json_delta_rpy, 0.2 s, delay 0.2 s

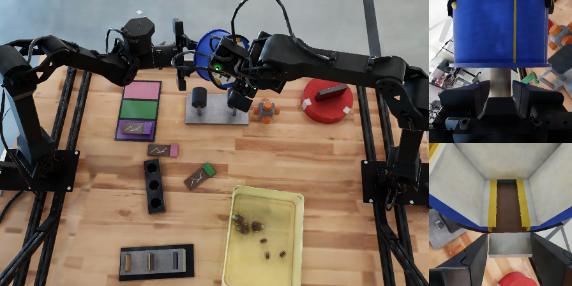R 228 -72 190, 59 7 -80, 76 -39 52, 37. L 297 40 167, 24 -96 -16, -59 -1 -81, 30. Camera -232 -10 863, 37 3 -93, 4 -100 -1

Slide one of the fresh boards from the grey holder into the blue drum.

{"right": {"position": {"x": 2.3, "y": 1.8, "z": -1.7}, "grip": 0.00}, "left": {"position": {"x": 0.3, "y": 0.3, "z": -0.3}, "grip": 0.00}}
